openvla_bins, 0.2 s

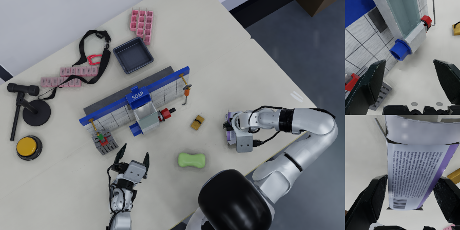R 208 36 1118, -3 13 99, -99 10 -5, 58. L -112 111 1034, 22 -81 55, 88 41 25, 69. Camera 1139, 0 -29 -96

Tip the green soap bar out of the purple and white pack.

149 128 141 128 150 153 168 143 132 134 105 126 162 219
